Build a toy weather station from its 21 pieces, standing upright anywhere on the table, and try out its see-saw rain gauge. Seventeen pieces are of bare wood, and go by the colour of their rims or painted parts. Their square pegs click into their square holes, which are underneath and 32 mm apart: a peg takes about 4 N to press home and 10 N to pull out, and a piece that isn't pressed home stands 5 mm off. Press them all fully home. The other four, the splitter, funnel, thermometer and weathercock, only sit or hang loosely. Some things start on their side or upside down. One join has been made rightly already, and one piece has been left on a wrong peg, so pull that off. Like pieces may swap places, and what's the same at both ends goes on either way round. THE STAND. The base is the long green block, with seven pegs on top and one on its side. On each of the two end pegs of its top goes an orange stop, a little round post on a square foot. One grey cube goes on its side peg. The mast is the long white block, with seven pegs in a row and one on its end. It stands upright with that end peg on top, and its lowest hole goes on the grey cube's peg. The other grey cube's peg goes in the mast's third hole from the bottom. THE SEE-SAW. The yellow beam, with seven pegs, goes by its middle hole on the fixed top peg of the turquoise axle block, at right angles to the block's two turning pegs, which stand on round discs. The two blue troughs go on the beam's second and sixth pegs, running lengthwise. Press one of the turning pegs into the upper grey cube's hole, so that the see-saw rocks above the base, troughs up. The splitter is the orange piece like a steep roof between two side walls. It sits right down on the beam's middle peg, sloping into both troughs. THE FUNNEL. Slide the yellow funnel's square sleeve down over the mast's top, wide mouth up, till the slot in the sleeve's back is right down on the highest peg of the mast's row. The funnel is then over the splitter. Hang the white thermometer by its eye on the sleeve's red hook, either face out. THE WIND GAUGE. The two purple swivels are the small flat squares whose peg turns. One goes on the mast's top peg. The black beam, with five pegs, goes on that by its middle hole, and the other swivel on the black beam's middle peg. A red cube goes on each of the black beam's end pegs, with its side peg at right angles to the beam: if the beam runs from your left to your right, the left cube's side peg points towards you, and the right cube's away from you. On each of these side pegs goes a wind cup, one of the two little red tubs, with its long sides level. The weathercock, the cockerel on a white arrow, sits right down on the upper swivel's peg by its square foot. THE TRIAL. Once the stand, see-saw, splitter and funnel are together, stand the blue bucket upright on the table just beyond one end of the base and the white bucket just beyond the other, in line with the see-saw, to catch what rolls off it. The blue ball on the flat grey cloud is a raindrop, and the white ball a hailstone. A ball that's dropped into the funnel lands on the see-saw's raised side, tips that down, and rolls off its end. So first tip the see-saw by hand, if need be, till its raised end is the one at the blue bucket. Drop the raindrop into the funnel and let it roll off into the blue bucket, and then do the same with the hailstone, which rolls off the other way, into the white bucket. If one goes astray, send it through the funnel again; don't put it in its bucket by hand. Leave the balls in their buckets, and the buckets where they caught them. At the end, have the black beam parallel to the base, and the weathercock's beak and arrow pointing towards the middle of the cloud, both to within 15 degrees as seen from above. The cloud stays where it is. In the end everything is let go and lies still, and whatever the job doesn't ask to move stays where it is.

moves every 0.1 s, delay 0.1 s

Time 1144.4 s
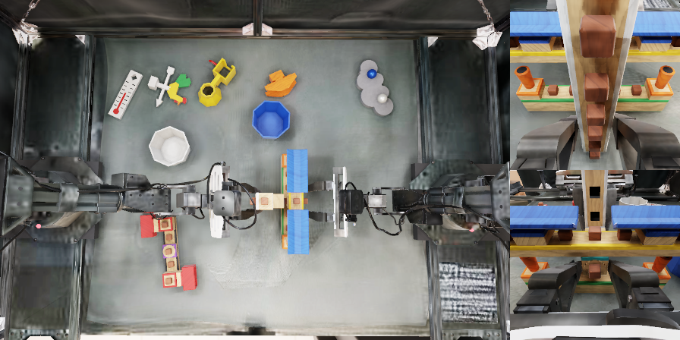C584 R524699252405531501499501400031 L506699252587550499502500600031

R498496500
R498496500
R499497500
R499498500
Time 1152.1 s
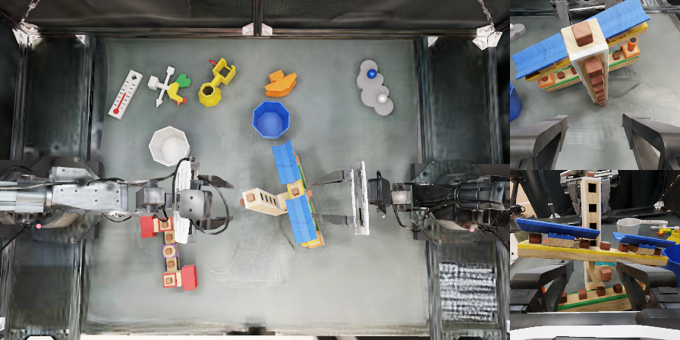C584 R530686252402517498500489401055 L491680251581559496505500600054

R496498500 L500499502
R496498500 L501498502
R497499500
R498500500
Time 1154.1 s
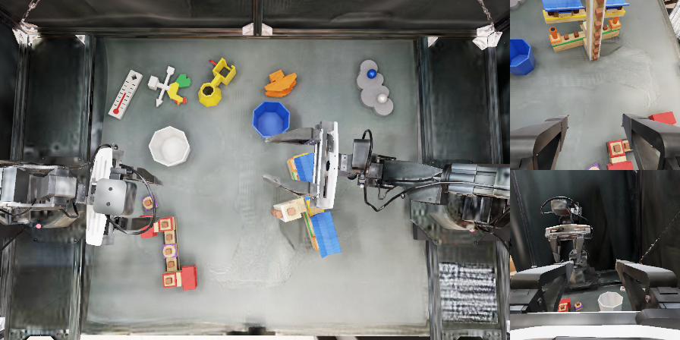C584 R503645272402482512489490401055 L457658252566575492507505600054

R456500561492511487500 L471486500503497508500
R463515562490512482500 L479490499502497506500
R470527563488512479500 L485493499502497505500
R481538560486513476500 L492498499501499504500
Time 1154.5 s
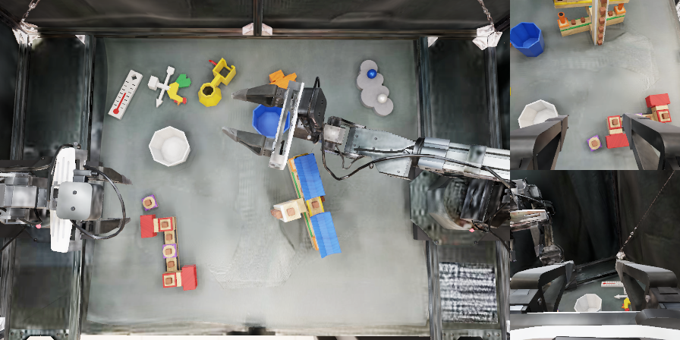C584 R488648293403501526474483405055 L447652252561579497503502600054

R490543558485514475500 L498502499
R502546551484515475500 L501503500
R509547546484515475500 L502503500
R518547539484515475500 L502504500
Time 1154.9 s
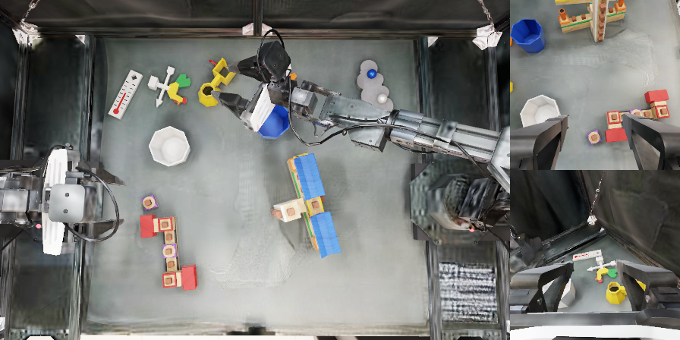C584 R485665312415537538452476415055 L445651252560580497502502600054

R525545535484516475500 L502503500
R533542530486516474500 L502503500
R538540526486516474500 L501502500
R540534520486516476500
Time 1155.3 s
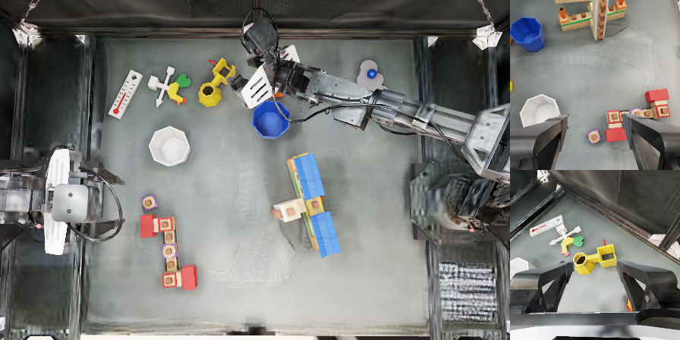C584 R494684323440569541430479432055 L445651252559581497502502600054

R541530515487515478500
R539523510489514481500
R537519507490513482500
R531514503492510485500
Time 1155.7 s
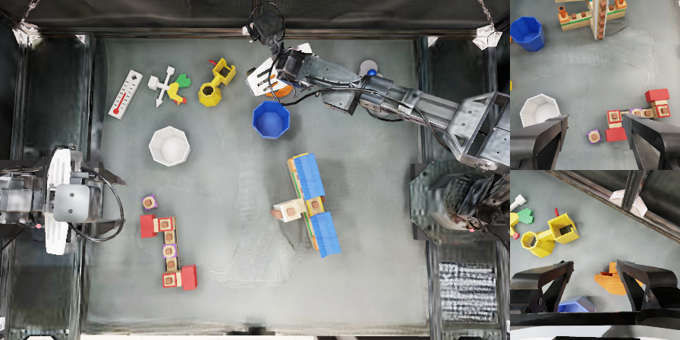C584 R508697328469588536414490450055 L446652252558581497502502600054

R527511503493508487500
R516509504496505493500
R507507506499503497500
R501501506
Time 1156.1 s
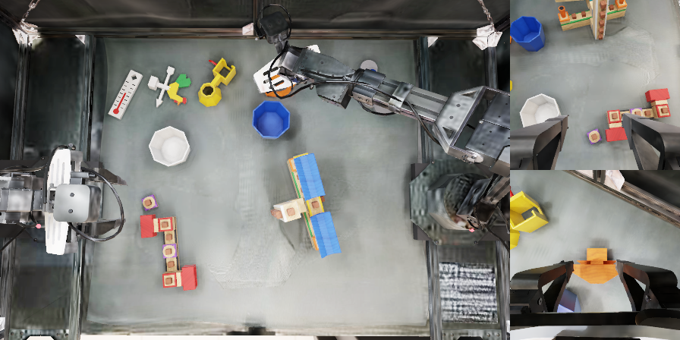C584 R517704328485594530409499458055 L446652252558581497502502600054

R499496504
R499493504
R499492503
R499493503
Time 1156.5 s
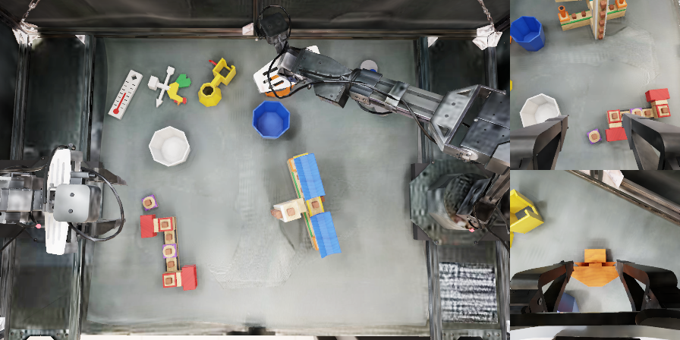C584 R517706329486594530409500459055 L445652252558581497502502600054

R500494502
R500494501
R500495500
R499496500
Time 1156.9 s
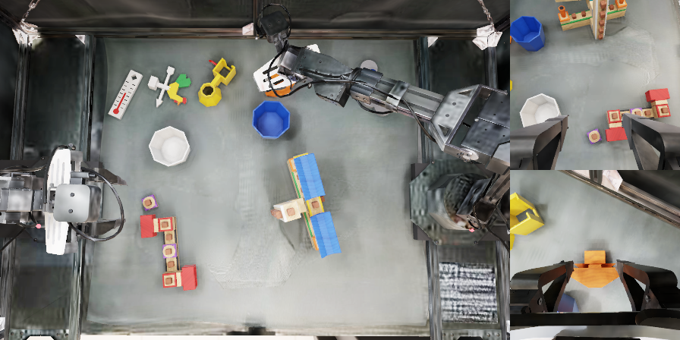C584 R517705329485594531409499459055 L445652252558581497502502600054

R500498500
hold
hold
hold
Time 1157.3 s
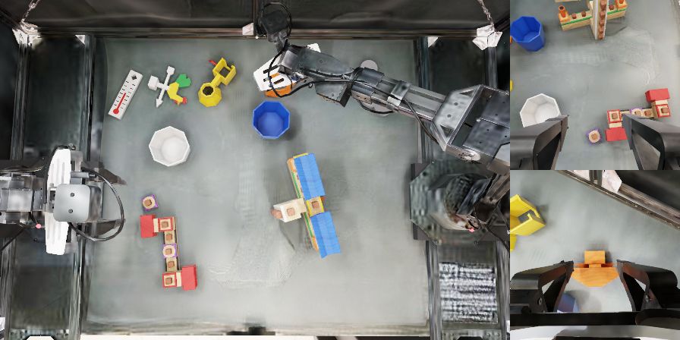C584 R517704329485594531409499459055 L445652252558581497502502600054

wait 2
R498508502
R498515505
R497525507
R497532509
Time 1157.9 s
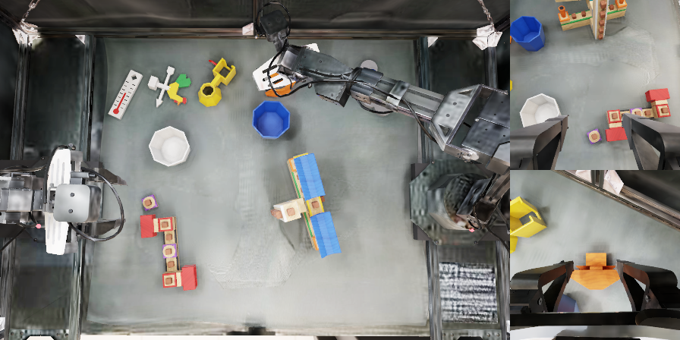C584 R516706330484594532409499458055 L445652252558581497502502600054

R498528508
R499522506
R500515503499500499464
R500510501499500499464
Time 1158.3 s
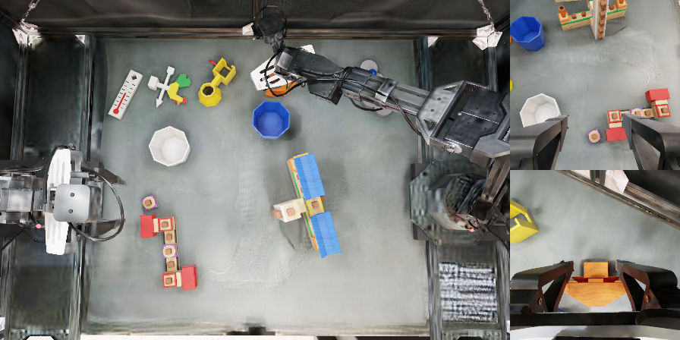C584 R515712333484594532409499458048 L445652252558581497502502600054

R501508500499500499477
R501508500499500499488
R501508500499500499488
R501508500499500499488
R502508499
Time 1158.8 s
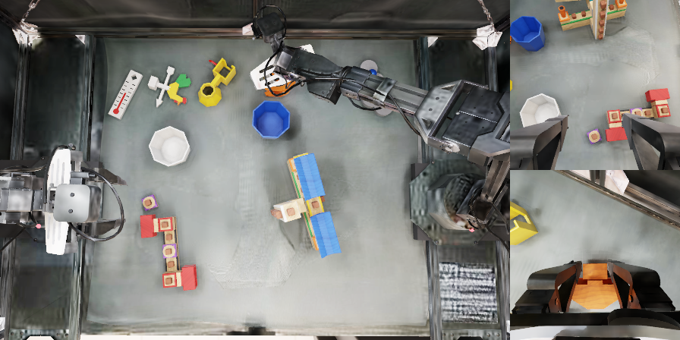C584 R514712333484593532409499458032 L445652252558581497502502600054

R502508499
R502507499
R502507499
R502507499
R502507498
R503507498
R503507498
R503507498
R503507498
R503507498
R503507498
R503507498
R503507498
R503507498
R502497499500500500490
R501486499
R499475500501499501490 L504504502502500502500
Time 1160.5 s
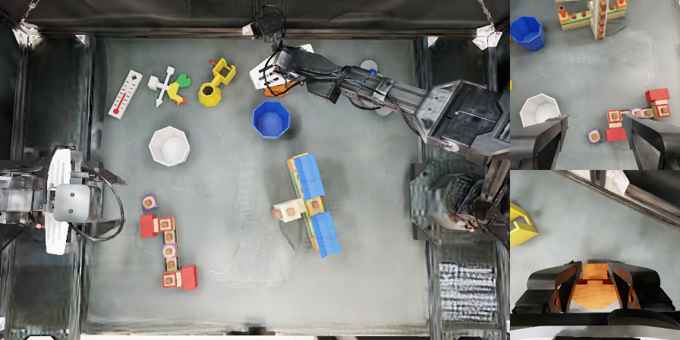C584 R514712333484594532409499459032 L445652252558581497502501600054

R495463501502499503490 L508506503504501504500
R484450502505499507490 L514508506508502506500
R477444501506499510490 L518506507511503507500
R469436496506499514490 L522505510515505508500
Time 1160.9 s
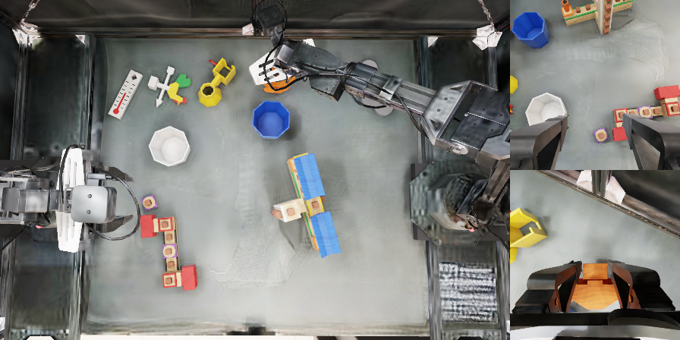C584 R513704334482593533409497459032 L448654254553585502503495600054

R463429490506500517490 L526505512518506510500
R459427480503502519490 L531506515522507511500
R459428474500505521490 L534507516524509512500
R463439466494508520490 L536508518526510513500
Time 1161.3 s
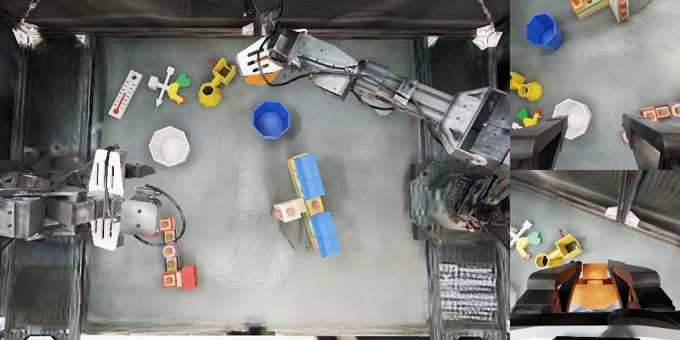C584 R502685332467587537410482461032 L458658258542589519513474596054

R467448461490510519490 L537509519526511513500
R475464455484513517490 L537508519526511513500
R479474451480514516490 L536507518526511513500
R486486449478515512490 L534506516524511511500
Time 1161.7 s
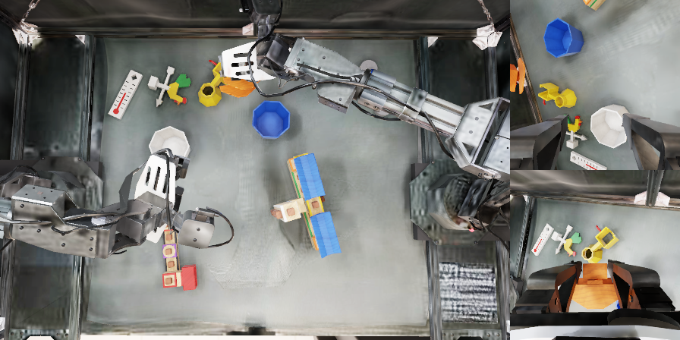C584 R492673319455584530411459481032 L471663265530586542532450580054

R491495450476516509490 L532504515523511510500
R497504451476515504490 L528503513520510508500
R501508454478514502490 L525501512518509507500
R504510460481512500490 L521500510515508505500
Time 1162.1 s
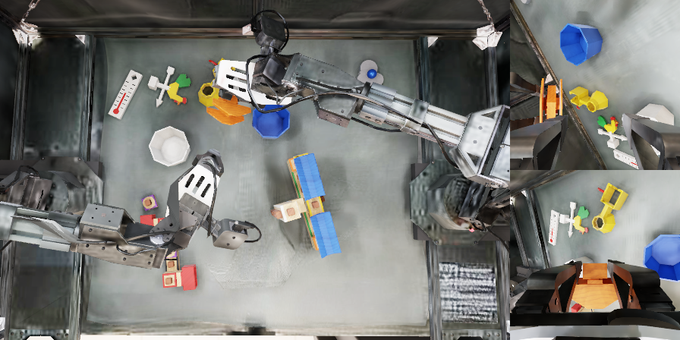C584 R489674304452586515415450515032 L482667271525576560550437559054

R505511464483511499490 L519498508513506504500
R506510470486508499490 L513499507508504501500
R506509474488506498490 L508500508504502499500
R505505479492505498490 L505497506
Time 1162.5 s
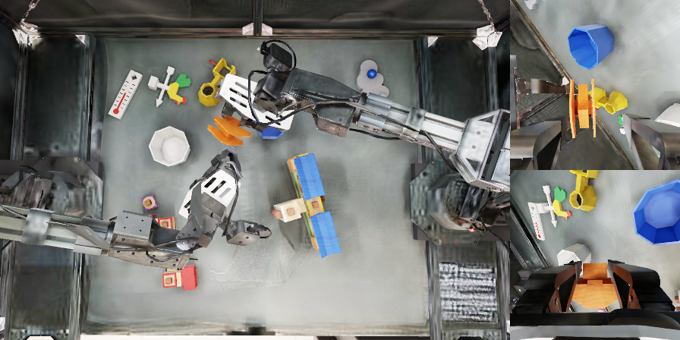C584 R490679295454589504418456537032 L487670273525570567558434547054

R505504482494503498490 L501496504
R503501487497501499490 L499494503
R502498490 L499493502
R502497492 L499493502
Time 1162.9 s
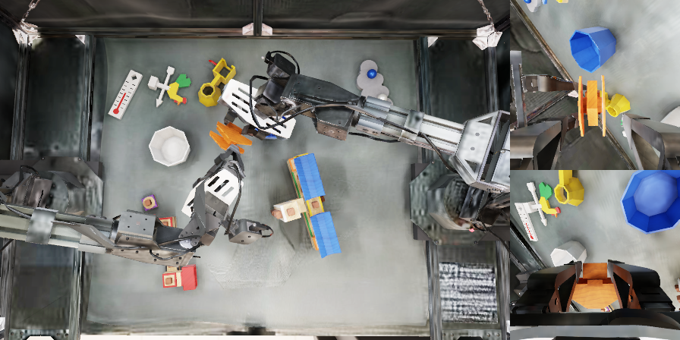C584 R491682292456590501419460544032 L488671274526569567559433546054

R502497492 L499493502
R502497492 L499494502
R501496492 L498495502
R501496494 L498495501
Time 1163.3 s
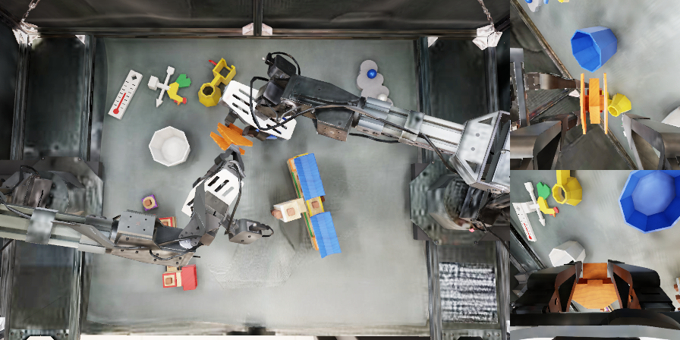C584 R492682291456590500419461544032 L488670274526569568559433545054

R501497496 L499497501
R500498499
hold
hold
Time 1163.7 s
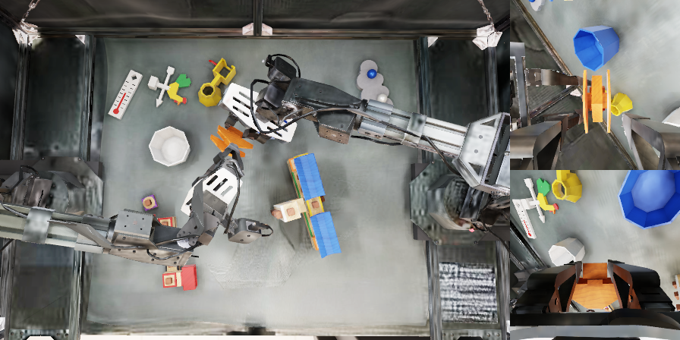C584 R492681290456590500419460543032 L488669275527568568558432546054

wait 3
L501507505
L504512510500499500500
L506518516
L508523518500498502500
L506521514
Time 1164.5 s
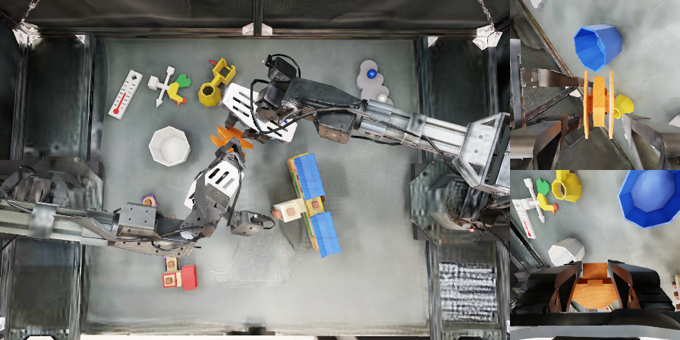C584 R492681290456590500419461543032 L489672279526568568556432547054

L505516511
L504510504500501501464
L502508501500501501464
L501507500500500501478
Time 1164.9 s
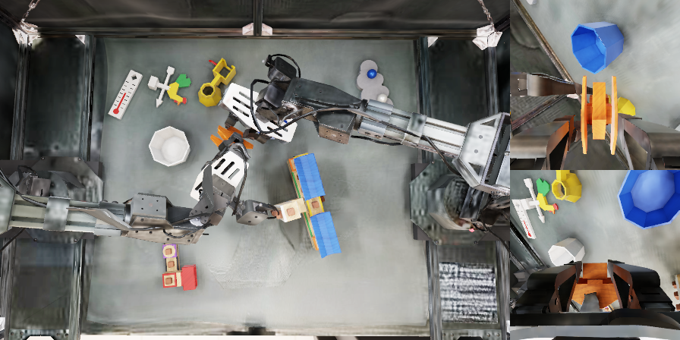C584 R492681290456590500419460543032 L491676282525569568556432548036

L502504500501501501487
L502504500501501501487
L502504500501501501487
R499501498 L502504500
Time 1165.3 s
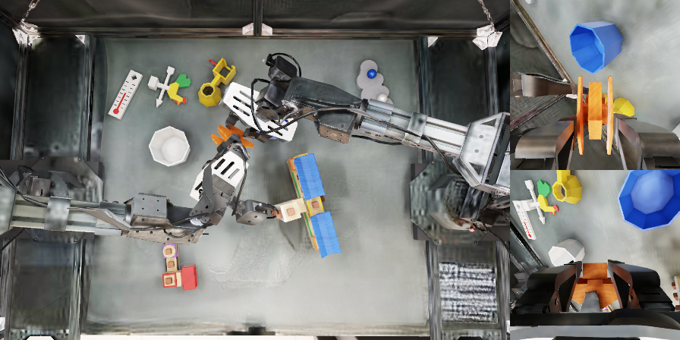C584 R492681290456590500419460543032 L490676282525569568556432548032

R499500498 L501503500
R499500498 L501503499
R499500498 L501503498
R499499498 L501503499
R499499498 L501503499
R499500498 L501503499
R499499498 L501502498
R499500497 L501502498
R498499497 L501502498
R498499497 L501502498
R499500497 L501502498
R499500497 L501502498
R498499497499500501526 L501502498
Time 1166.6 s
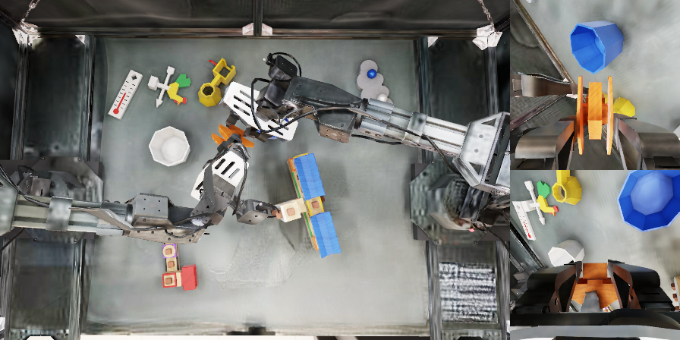C584 R492681291457590501419461543032 L491677282525568569556432548032

R499499498499500501526 L501502498
R500500499500499500517 L501502498
R503501503
R503501504
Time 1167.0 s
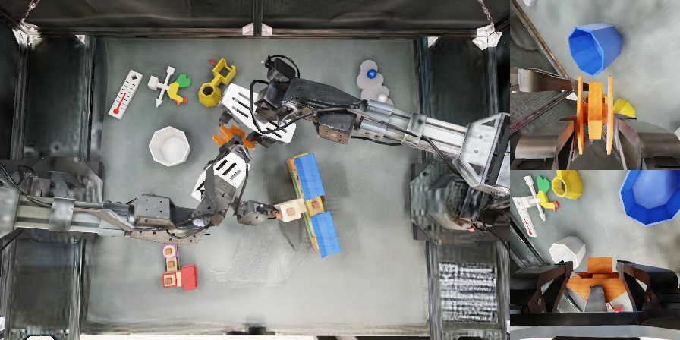C584 R491681289455589499419460544056 L491678282525569568557432547032

R502501503
R502501503
R504496503
R506490503
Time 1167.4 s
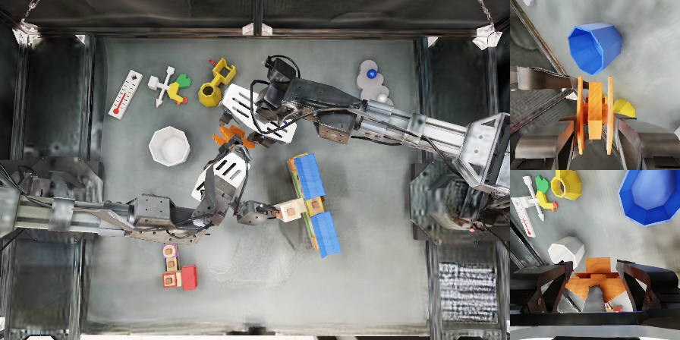C584 R492681289456590499419461543056 L491678282525569568557433547032

R508480503
R509471504501501502500
R510474504
R510479504
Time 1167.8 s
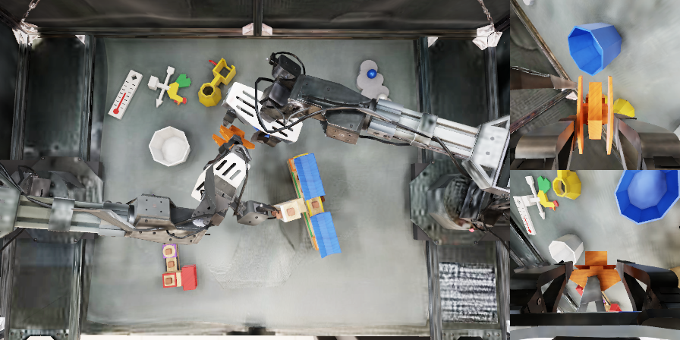C584 R494675288456590499418461542056 L491678282525569568557433547032

R507489504
R505496504
R504501504
R504501505
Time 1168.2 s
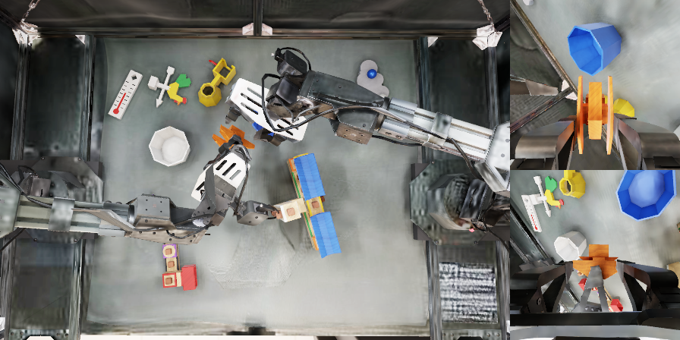C584 R495671288455589499419459542056 L491678282525569568557433547032

R504501504
R503502504
R502502502
hold
hold
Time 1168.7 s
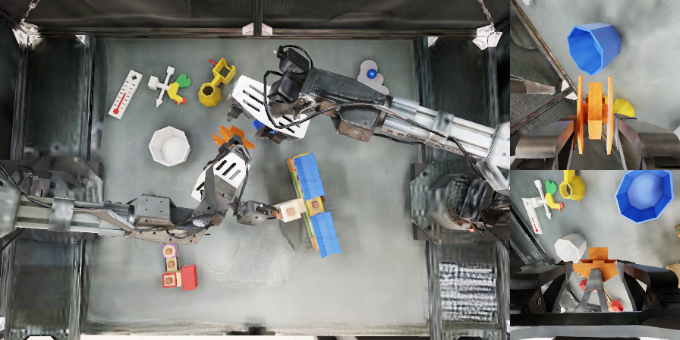C584 R496671289455589500419459543056 L491678282525569568557433547032

hold
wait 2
R507502496500499499500 L496498496498499499490
R514503491500498499500 L493496491496499497490
R522498486502495501500 L489500480493498497490
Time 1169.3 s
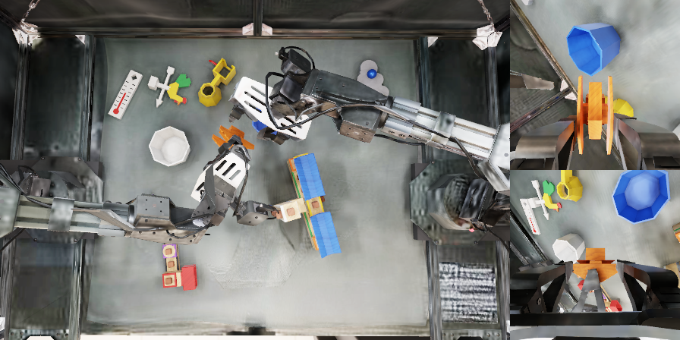C584 R498672289456590499419460543056 L490678282525569568557433548032

R528492482503491503500 L487505470490497497490
R535484476507485506500 L488513455486496497490
R541481472509481507500 L489518447483495498490
R545483469513476506500 L494520437479494498490
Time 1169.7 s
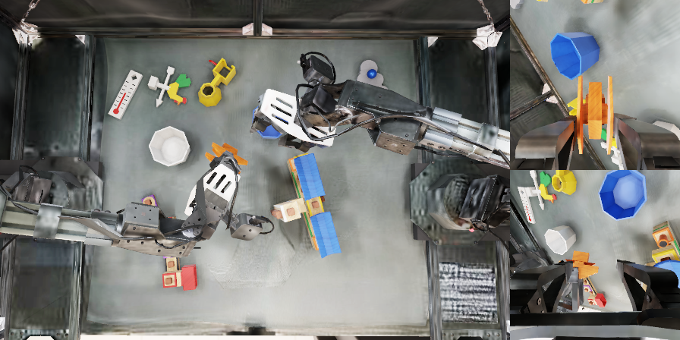C584 R509668283452587499416454530056 L487680271524577559552438559032

R547486467515473505500 L499520431477494498490
R544491467516470503500 L509518427476494498490
R541492470517470502500 L517518426476495498490
R536495473517471501500 L525517428477495499490
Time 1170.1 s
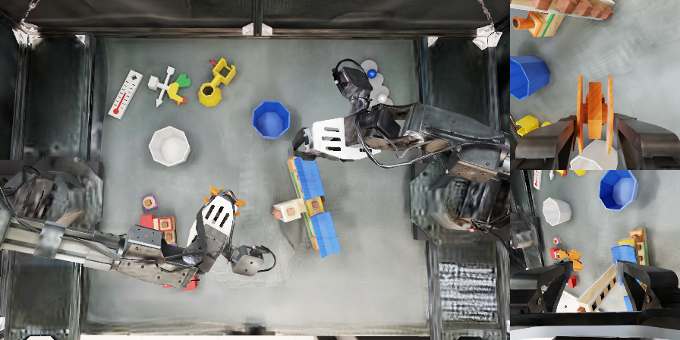C584 R526660273445584499417445492056 L486687248521590539545456577032

R534496474517471501500 L530516430477495499490
R531498477518471500500 L535515433478496500490
R529498478518471499500 L537513436479496500490
R527499479519471499500 L537510442482498500490
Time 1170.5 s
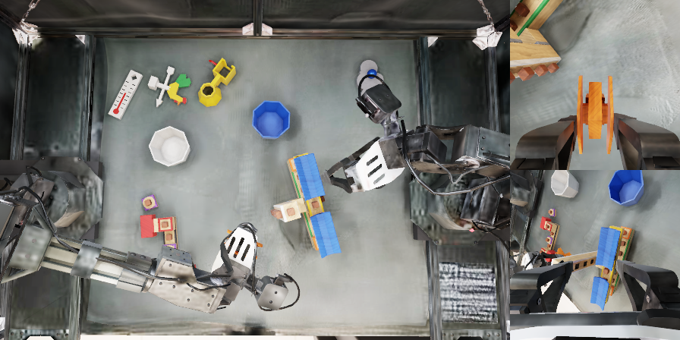C584 R538656265443582499429449452056 L496694225519597515540478589032

R526499480519471499500 L536509448484499500490
R525499481519471498500 L533507456487499501490
R524499483519472498500 L530506464489499501490
R521501484519473498500 L522509474492500500490
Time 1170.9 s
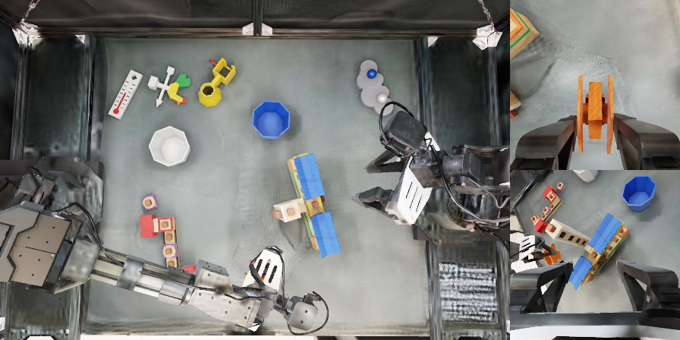C584 R548653258441581499452464420056 L508698210517598499537494593032

R519501485518474498500 L515514482495501499490
R516503486516477497500 L509513489497501499490
R514503488515479497500 L506511493
R511504490513483496500 L505504494
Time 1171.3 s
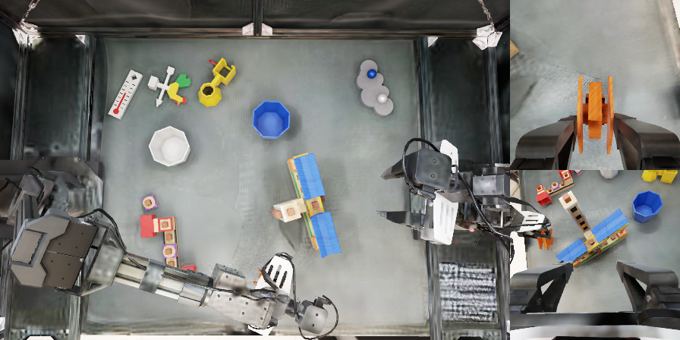C584 R556651253440580499479484404056 L512704205516599495536499593032

R508504491511485496500 L504500495
R505505493508488496500 L503497496
R503505495506491497500 L503496496
R501506497504495497500 L502496496
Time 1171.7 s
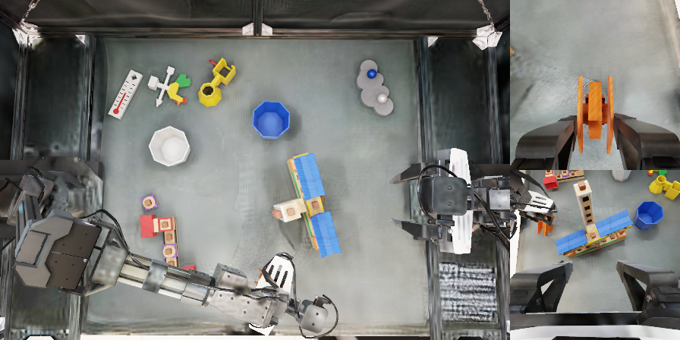C584 R560650251441580500495496400056 L512706205516599494536499593032

R499507497502497496500 L502496496
R497507498501498496500 L502496496
R496507498500498497500 L501497497
R496506498500499497500 L501496497
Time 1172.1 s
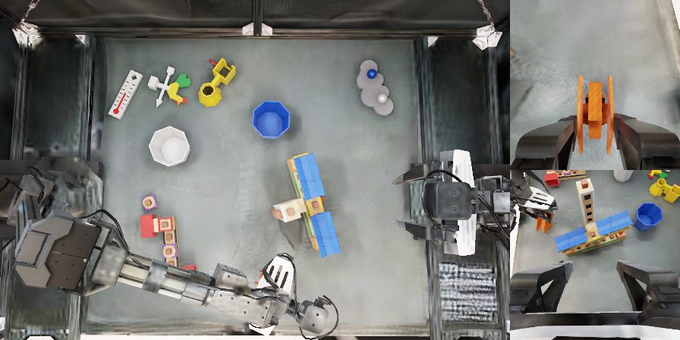C584 R561650251441580500498499400056 L513705204517598494537500593032

R496507499500499497500 L501498498
R497506499500499497500 L500498499
R498504499
R499502499
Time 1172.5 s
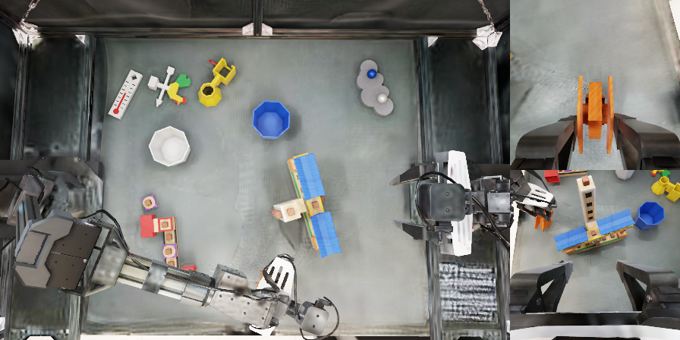C584 R560651250442582500498499400056 L513705204517598493537500593032

hold
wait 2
L503499499500500499490
L505499497500499498490
L506501496
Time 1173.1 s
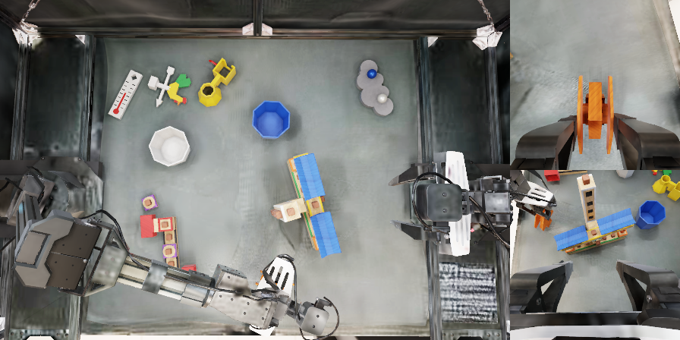C584 R560651250443582500499499400056 L513705204517598493537500593032

L504506497502499499490
L499512500502499501490
L495518502502499503490
L495516502501499503490
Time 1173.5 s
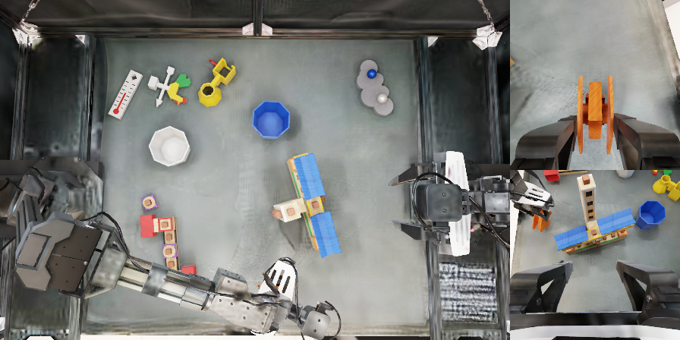C584 R560651250443582500499499400056 L514705202520598494537498593032

L496514502501499503490
L496512502
L497510502
L497510502
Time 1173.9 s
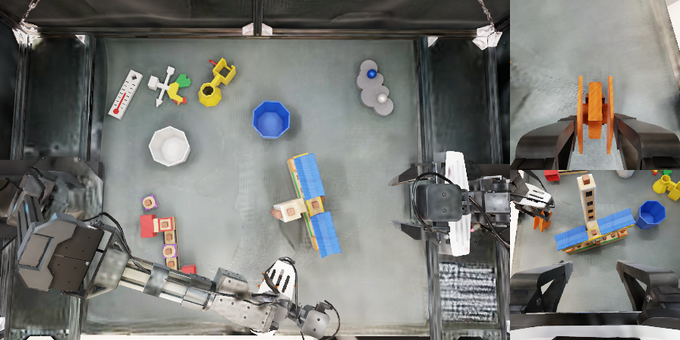C584 R560651250443582500499499400056 L514706202519598494537498593032

L497510502
L497508502
L498505502
L499503501
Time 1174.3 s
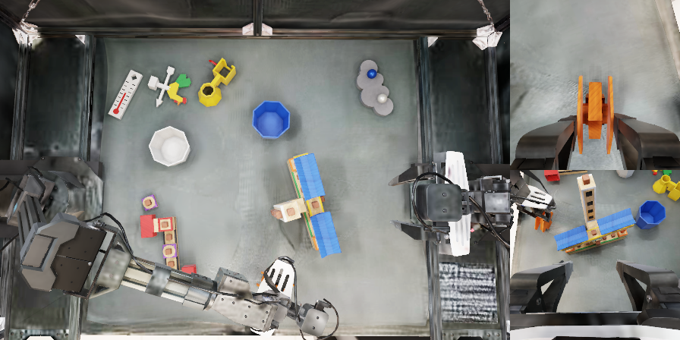C584 R560651250443582500499499400056 L513708203518598495536499593032

L499502501
L499502501
L499502501
L499502501
hold
L499502501
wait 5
R494502496500498498500 L500500500500500500526
R489504492500496496500 L500500500500500500526
R485510484502492494500 L503486499500500498517
